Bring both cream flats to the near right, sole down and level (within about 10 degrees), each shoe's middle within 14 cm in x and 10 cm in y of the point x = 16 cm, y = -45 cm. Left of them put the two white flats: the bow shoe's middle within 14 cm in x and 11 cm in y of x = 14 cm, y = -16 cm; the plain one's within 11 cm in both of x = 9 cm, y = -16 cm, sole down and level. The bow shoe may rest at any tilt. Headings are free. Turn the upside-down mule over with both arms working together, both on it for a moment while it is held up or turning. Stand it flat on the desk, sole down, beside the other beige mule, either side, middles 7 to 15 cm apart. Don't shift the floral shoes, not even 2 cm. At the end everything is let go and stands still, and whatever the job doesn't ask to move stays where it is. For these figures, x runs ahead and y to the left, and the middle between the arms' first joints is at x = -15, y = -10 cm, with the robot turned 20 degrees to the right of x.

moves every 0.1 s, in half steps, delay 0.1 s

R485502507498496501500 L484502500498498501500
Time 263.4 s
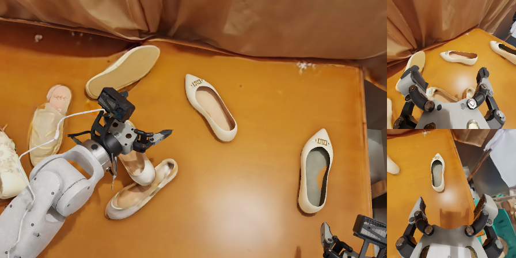C568 R587688267533558575592497462121e537681154 L481682334561526575577501437120e396674222

R471502513496494500500 L471502501497494502500
R464502515496492500500 L447504502495490503500
R465500516498492501500 L432504504494488501500
R477500512 L448506503495490503500
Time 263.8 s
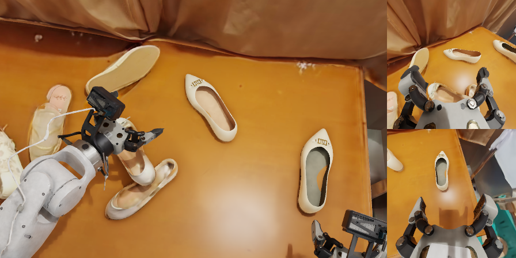C568 R582689269529560574594497465121e537682155 L474682334557528577580499440120e394673220

R461500517497492502500 L447506502495490503495
R442502524494488501500 L436504502495488503495
R431500533494486501500 L423506504493486504500
R459500520497492502500 L454504502495492503500
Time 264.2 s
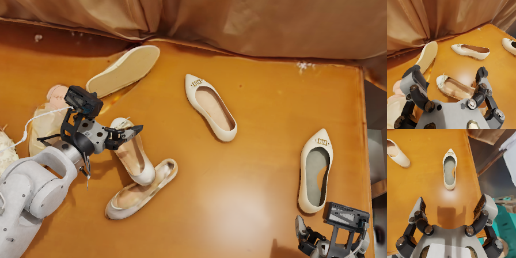C568 R573690272524563574596496472121e537682158 L461683335551532580585499447117e391670215

R459502520497490502500 L454502502497492502500
R443506523494488501500 L440504501494490501500
R430504531494484501500 L427506502493486504500
R452502522496490500500 L453504503495492503500
